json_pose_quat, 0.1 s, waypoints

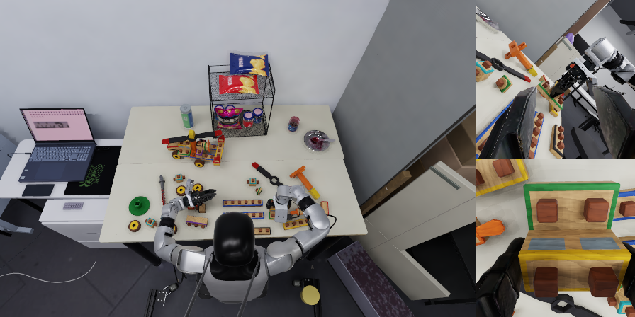R 260 -187 81, 2 2 -100, 8 100 2, 63. L 302 92 150, 26 -95 18, -69 -5 72, 45. Camera -157 8 1169, 53 -2 -85, -1 -100 2
{"right": {"position": [0.260, -0.187, 0.081], "rotation": [0.012, 0.040, 0.999, 0.010], "gripper": 0.063}, "left": {"position": [0.302, 0.092, 0.150], "rotation": [0.672, 0.620, -0.152, 0.374], "gripper": 0.045}}

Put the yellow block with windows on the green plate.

{"right": {"position": [0.220, -0.178, 0.089], "rotation": [0.017, -0.002, 1.000, 0.009], "gripper": 0.023}, "left": {"position": [0.301, 0.092, 0.150], "rotation": [0.674, 0.619, -0.154, 0.371]}}
